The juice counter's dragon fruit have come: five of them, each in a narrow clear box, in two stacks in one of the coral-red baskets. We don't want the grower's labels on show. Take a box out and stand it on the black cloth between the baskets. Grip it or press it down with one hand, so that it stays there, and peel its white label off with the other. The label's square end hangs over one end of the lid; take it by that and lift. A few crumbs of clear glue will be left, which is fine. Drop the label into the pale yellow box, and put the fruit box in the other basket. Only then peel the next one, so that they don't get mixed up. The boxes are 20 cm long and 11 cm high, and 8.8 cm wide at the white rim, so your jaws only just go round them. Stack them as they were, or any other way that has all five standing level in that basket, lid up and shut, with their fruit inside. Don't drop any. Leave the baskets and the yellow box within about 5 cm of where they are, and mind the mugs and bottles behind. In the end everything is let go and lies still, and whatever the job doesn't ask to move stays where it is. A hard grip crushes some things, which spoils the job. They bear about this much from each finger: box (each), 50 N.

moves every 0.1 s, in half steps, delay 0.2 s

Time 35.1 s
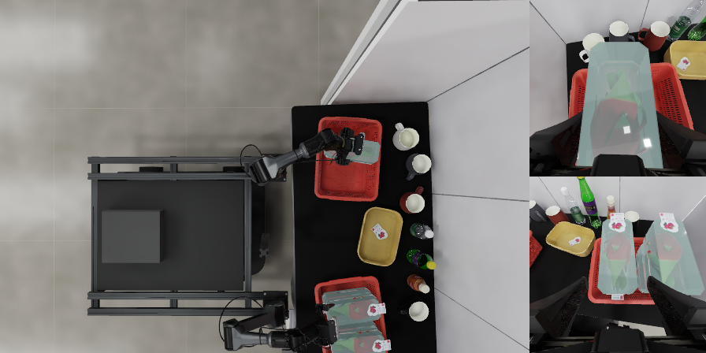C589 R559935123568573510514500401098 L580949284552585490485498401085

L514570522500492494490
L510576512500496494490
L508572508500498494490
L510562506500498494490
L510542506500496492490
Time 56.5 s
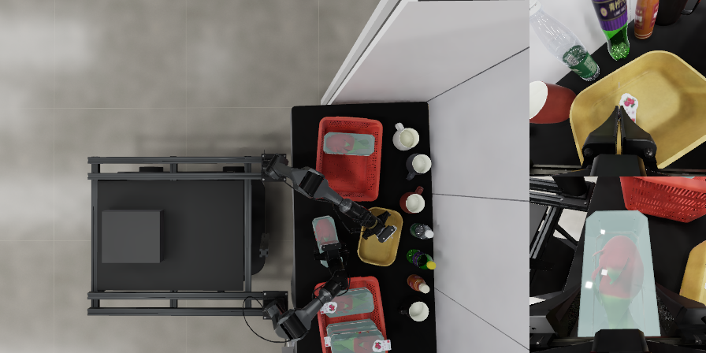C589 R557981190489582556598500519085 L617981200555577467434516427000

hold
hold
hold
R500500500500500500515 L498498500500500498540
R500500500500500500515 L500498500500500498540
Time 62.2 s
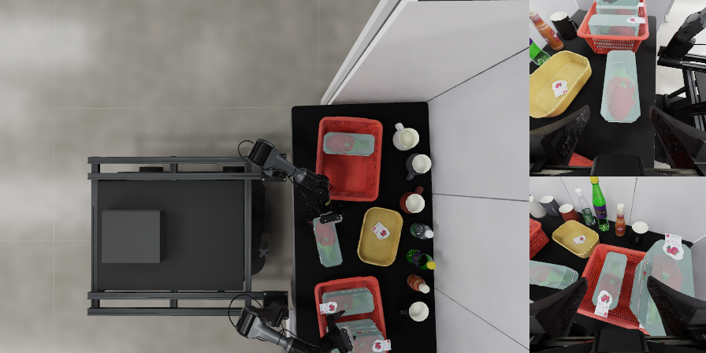C589 R572936117566571526537500407098 L554962209515573433402500478099

L498502498
hold
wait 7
L506504484506500502500
L512508466512500504500
L522514448514498502500
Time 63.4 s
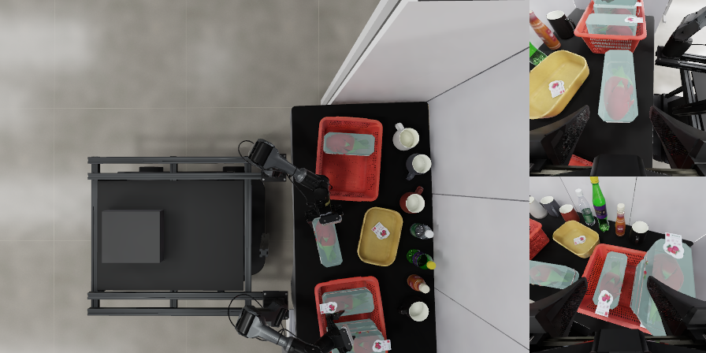C589 R572936117566571526536500407098 L553963208512574433402498480099

L530516440516496498500
L530528440512496496500
L526534444510496494500
L520522462504498494500
L520520470502498494500
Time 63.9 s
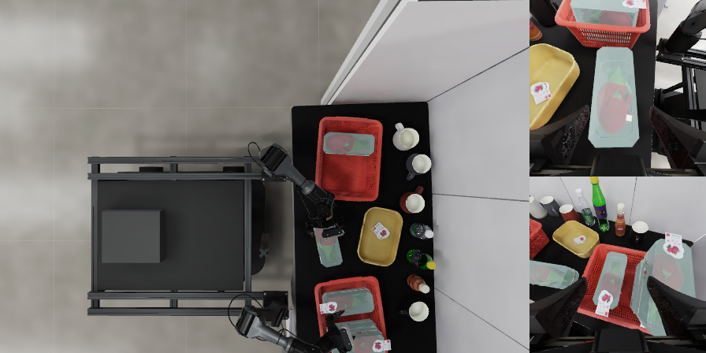C589 R572936117566571526536500407098 L554969198507581442402495481099

L520520474500498494500
L522522474500498492500
L520516478500498492500
L518512480500496494500
L516508482500496494500
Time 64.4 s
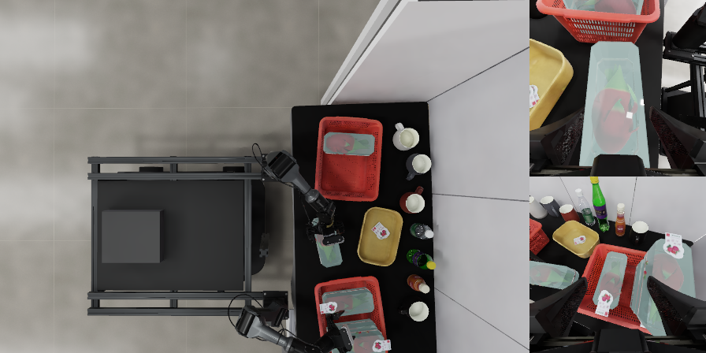C589 R572936117566571526536500407098 L555976192507583445402496481099

L516506484498498494500
L516504486498498492500
L516504486498500492500
L516504484498498494500
L516502488498500494500
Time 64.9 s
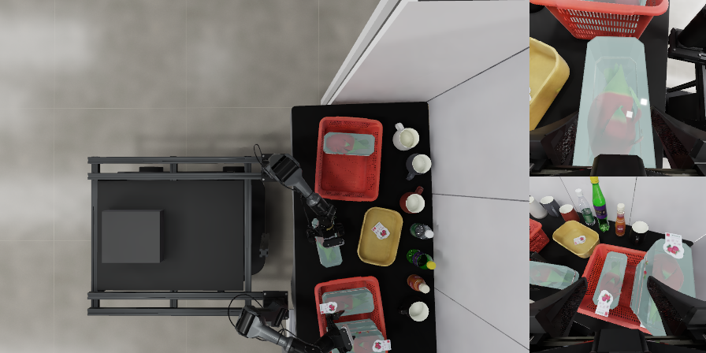C589 R572936117566571526536500407098 L556980190508584446402496480099

L514494490498498494500
L514492492498500494500
L514488492496500494500
L512488494496500492500
L512488494496500492500
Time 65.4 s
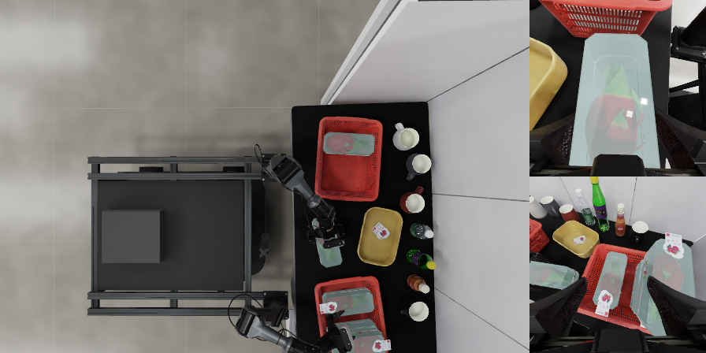C589 R572936117566571526536500407098 L556982189507584447402496480099

L512490494498498494500
L508490496
L504494498
hold
hold
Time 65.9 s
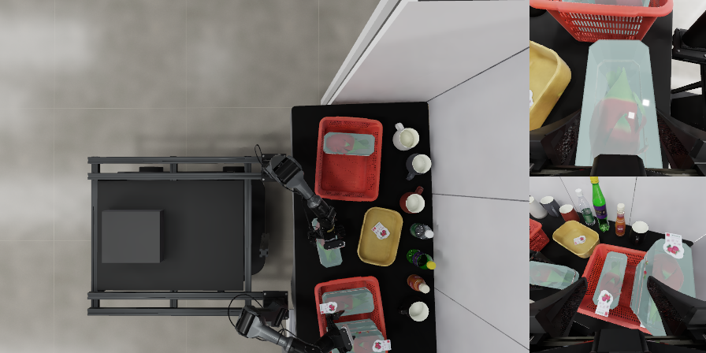C589 R572936117566571526536500407098 L558981188510583446402498480099

hold
hold
L500498500498500500492
L500498500498500500492
L500500500500500500485
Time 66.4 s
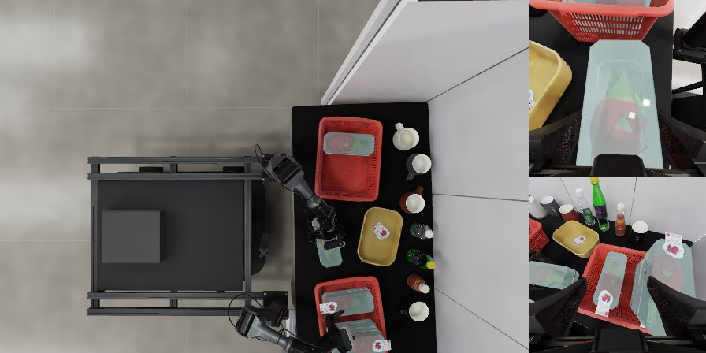C589 R572936117566571526536500407098 L558981188510583446402499479097

L500500502500500500485
L498500502500500500485
L500500502500502500492
L500500500500500500492
R500500496500502500500 L500478502500498500492
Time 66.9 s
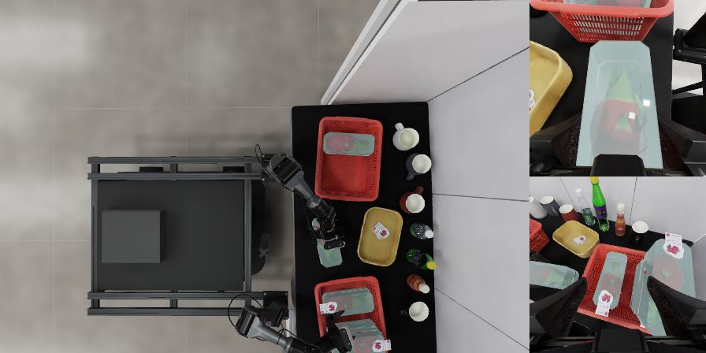C589 R572936117566571526536500407098 L558981188510583446402499479085

R498498492500504500500 L500456502500496500490
R498498488500506500500 L504430510500490500490
R498498486500508500500 L508408512498484500490
R498498488500506500500 L508420510496486498490
R498498486500508500500 L510424520498482498490
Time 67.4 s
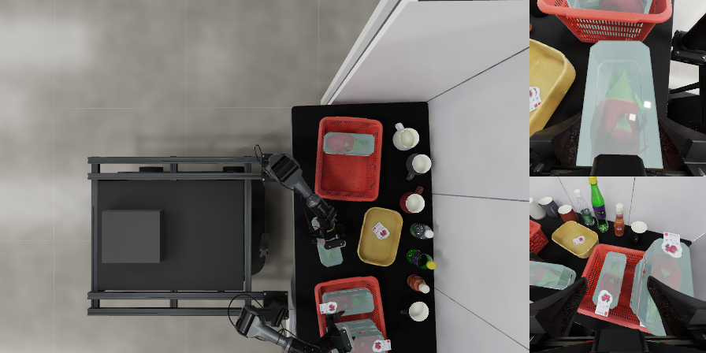C589 R572936116566571524534500406098 L558974190512584447403498475085

R498498482500510500500 L512422530498478498490
R498500484500508500500 L512432528498480498490
R498498482500508500500 L518428532498478498490
R498498480500510498500 L520424538498476498490
R498498484500508498500 L518440530498482498490
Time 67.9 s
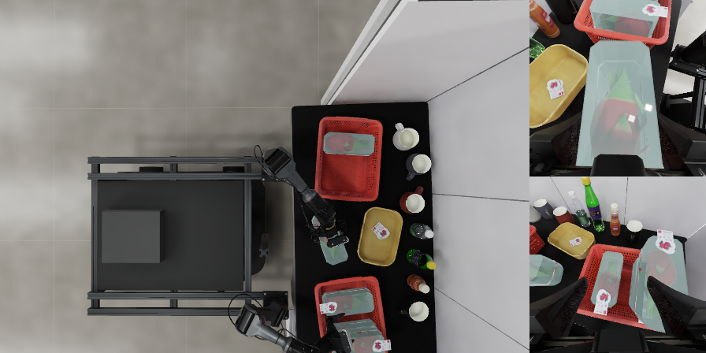C589 R571936114567571522530501405098 L559963194517584449406498465085

R498498484500510500500 L520438536496480496490
R498498480500512500500 L522434544498476498490
R496496476500514500500 L526438562498466498490
R496496472498514498500 L530444572498460496490
R498496472498514498500 L532464580498456496490
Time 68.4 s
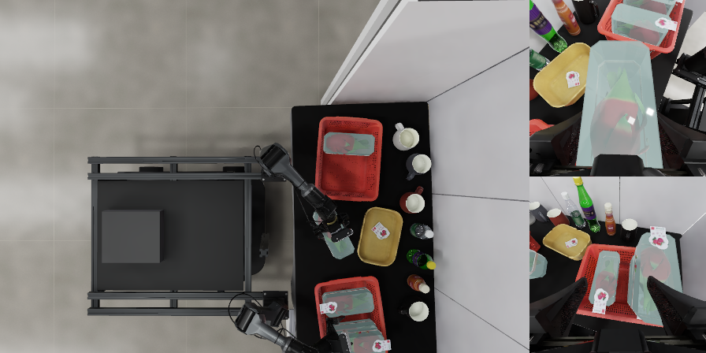C589 R570936111568571517524501403098 L562951203525585453413498451085

R498496472498514498500 L534476584498456496490
R498496472500514498500 L532484586498456496490
R498496472498514498500 L530492588500456498490
R498496472498514498500 L528494588500454498490
R496496472498514498500 L530494588500454498490
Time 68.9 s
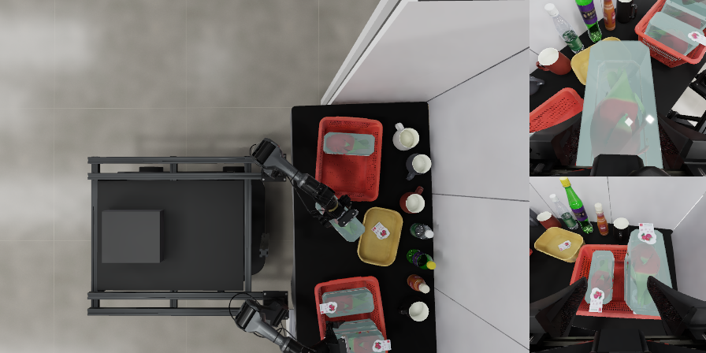C589 R569935107570571512517501401098 L568947218538584461429499429085

R496496470498516498500 L530494588500454498490
R496496470498516498500 L530494590500456498490
R498496470500516498500 L528492590500456498490
R498496470500514498500 L528492590500456496490
R496496470498514498500 L528492590500456496490
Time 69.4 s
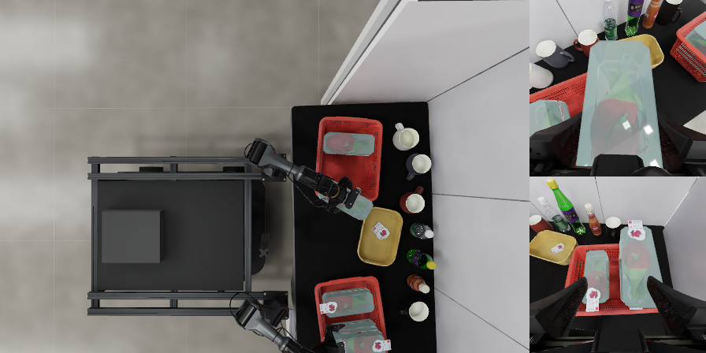C589 R568935102570571506508501400098 L573947236547584474454499411085

R496496472498514498500 L528494590500456496490
R496496472498514498500 L526504584500458496490
R496496472498514498500 L526516580500460496490
R496496470498514498500 L520540554500472496490
R496496470498516498500 L518556532500482494490
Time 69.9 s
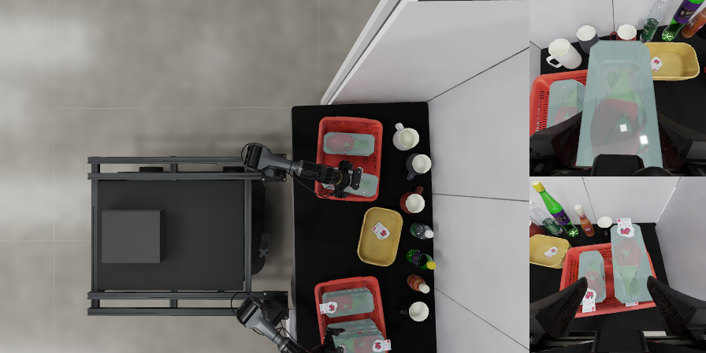C589 R567935098570571501500501400098 L577948253552585490482499402085

R496496470498516498500 L514568516502492494490
R494496470498514498500 L514570508500496492490
R494496472498514498500 L514568506500498492490
R496496474498512498500 L514560506500498492490
R498496480498510498500 L516542504500498492490
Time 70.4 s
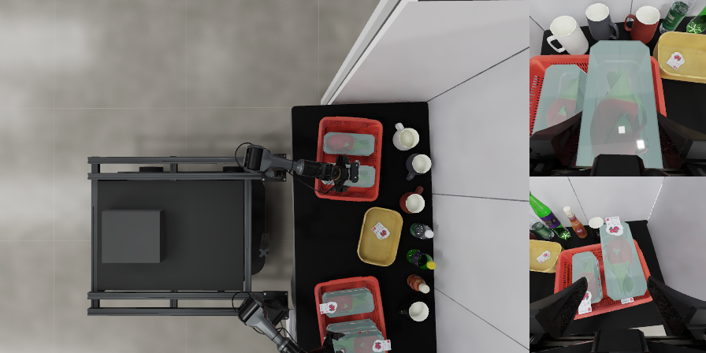C589 R566935094570571495492501400098 L578963258552585495491499400085

R498496480496508498500 L516534504500498492490
R498496482496508498500 L516528504502498494490
R498496482498508498500 L514526504502498494490
R498496484498508498500 L514522504
R500496486498506498500 L514512502
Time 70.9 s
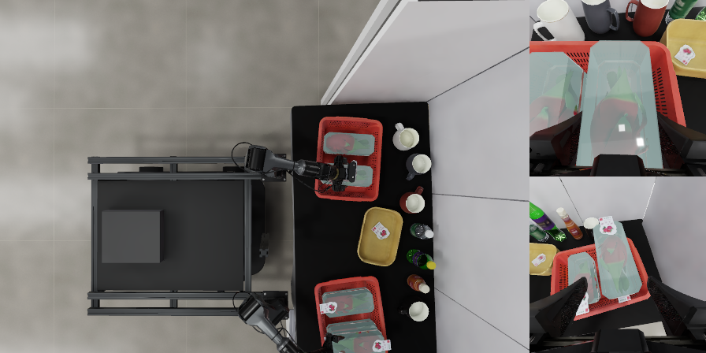C589 R565935091570571492487501401098 L578973258553585495492499400085

R500496488 L512508502
R500496488498504498500 L512510502
R500496486496504498500 L512512502
R500496488498504498500 L510514502
R500496488 L510516502
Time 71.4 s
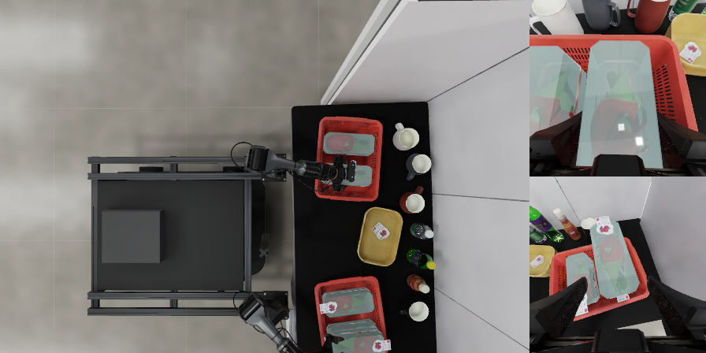C589 R564935090569571490485501401098 L578977259554584495492499400085

R500496490 L510510502
R502498494 L510504502
R504496496 L508500502
R504496498 L508500502
R504496498 L508500502
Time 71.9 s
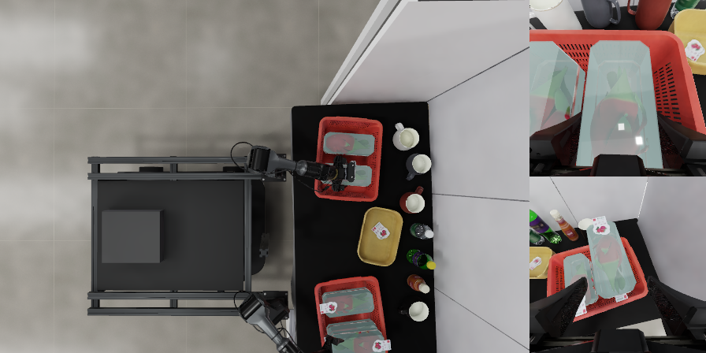C589 R564935089569571489483501402098 L578979259554584495492500400085

R502498498 L508500502
R502498498 L508498502
L506498500
L504498500
hold
hold
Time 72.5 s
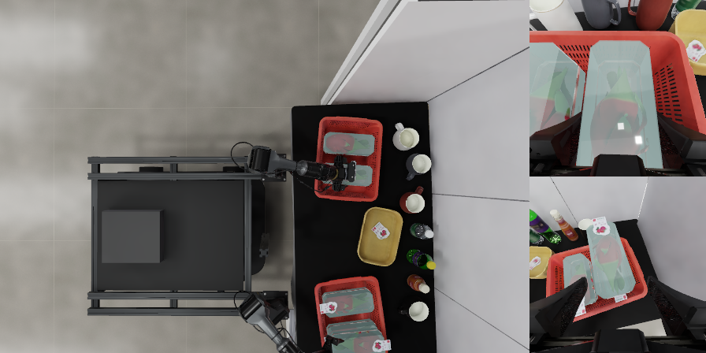C589 R564935089570571488483501401098 L579980259555584496492500400085

hold
L502498500500500500515
L502498500500500500515
L500498500500500500510
L496502502
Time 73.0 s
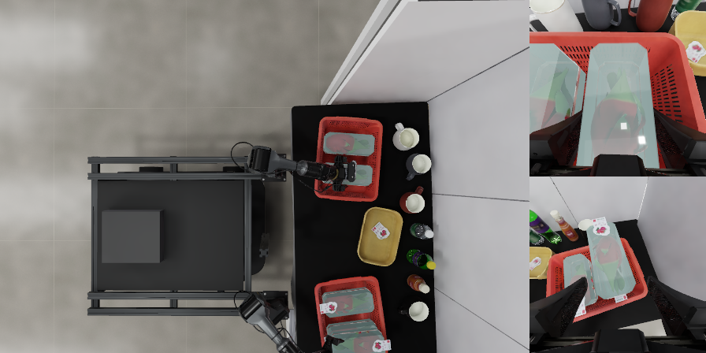C589 R564934089570571489483501401098 L580979259555583496492500400094

L496504502
L496504502
R518494494496492502500 L484488502
R536490490492482504500 L474472504498498500500
R552506496494472510500 L462452504498498498500
R560530506498464516500 L456444504500500496500
R554550520502466520500 L448446502500502496500
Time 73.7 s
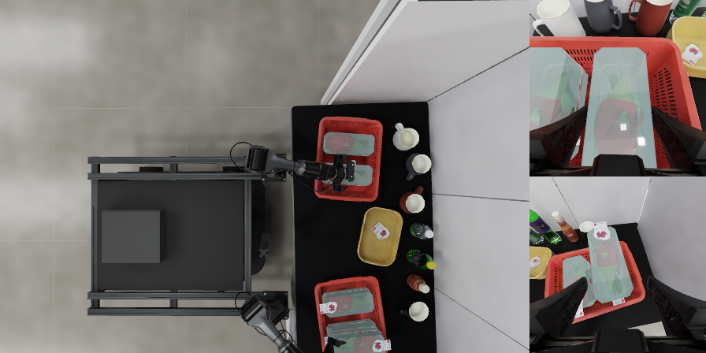C589 R567933087570570490488498401098 L578976259557582496493500400099

R546556530506470520500 L446452498500502494500
R528540526504480514500 L460470496
R522538512500490510500 L460478496498502496500
R522538504498496506500 L460484500500500496500
R522540502498498506500 L458488500500500494500
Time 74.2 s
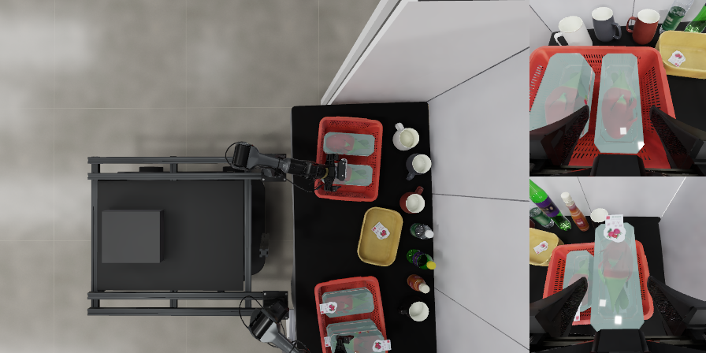C589 R578942091563578506507502400098 L569965260562579495493500400099

R516540502498500508500 L462498502
R512536504498500508500 L466506504500500500500
R508532504500500506500 L470508504500500500500
R506530504500500506500 L472510504502500500500
R506528504500500506500 L474510502502500500500
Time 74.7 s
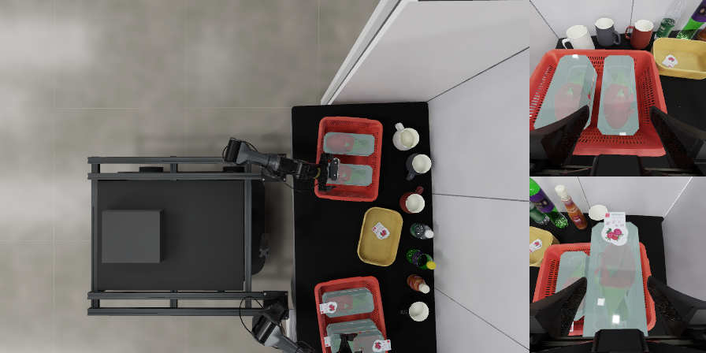C589 R582946091562579505509500400098 L564961260566575495493499400099

R506528504500500506500 L476510504502500500500
R506528504500500506500 L476510504500500498500
R504526504500500508500 L480510504
R500520504500500506500 L484512504
R498516504 L488512502
